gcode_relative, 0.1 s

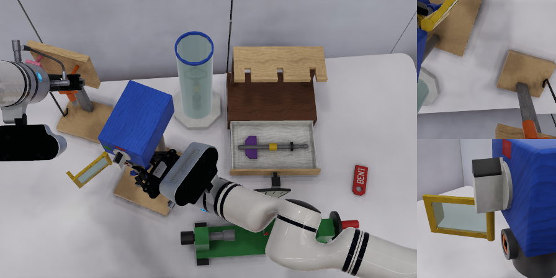R 422 126 142, 53 69 -50, 80 -60 1, 16. L 550 244 234, 49 -9 -86, 7 100 -6, 32. Camera 133 33 914, 39 -4 -92, -9 -100 0

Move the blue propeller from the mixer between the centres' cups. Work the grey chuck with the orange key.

T1 G91 G1 X0.0 Y0.0 Z0.0 A0.0 B0.0 C0.0 S4.7
T2 G91 G1 X-7.2 Y-0.3 Z1.9 A-2.5 B0.2 C2.8 S21.3
